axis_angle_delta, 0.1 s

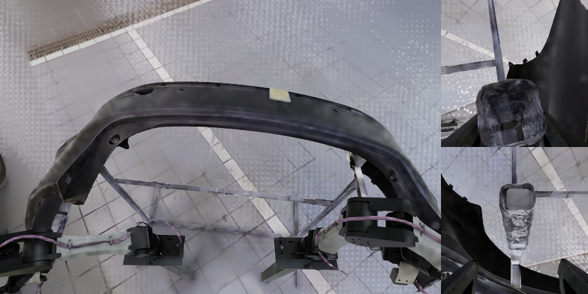R 4 -517 1222, 45 -2 -89, 8 100 1, 62. L -10 684 1079, 67 8 -73, 6 98 16, 43. Camera -168 11 2097, 52 3 -85, 2 -100 -2

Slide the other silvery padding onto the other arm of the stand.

right gripper: 6.2
left position: 0.0 -0.2 -0.4; rotation: -0.98 -0.09 -0.19 0.7; gripper: 0.0
